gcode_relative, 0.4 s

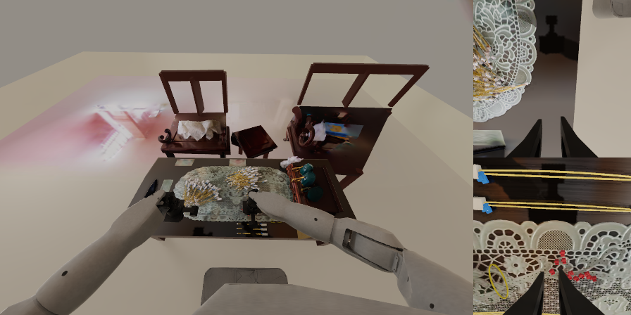R 443 -28 44, 0 -1 -100, 0 100 -1, 14. L 377 337 174, -1 0 -100, -100 2 1, 17. Base. Camera 158 59 914, 63 0 -78, 1 -100 0

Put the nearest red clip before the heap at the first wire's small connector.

T1 G91 G1 X-5.7 Y6.0 Z-11.4 A0.1 B0.2 C0.1 S13.5
T2 G91 G1 X0.0 Y0.0 Z0.0 A0.0 B0.0 C0.0 S17.6
